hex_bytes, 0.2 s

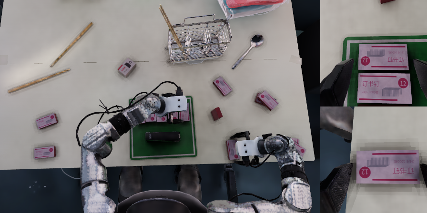R 274 848 23, -57 82 -6, -8 1 100, 79. L 82 820 160, 70 71 2, 2 0 -100, 71. Camera 863, 1 98 21, 100 -1 0

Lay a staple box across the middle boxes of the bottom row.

7FF80280680080080008077A8536A681273C7E3462
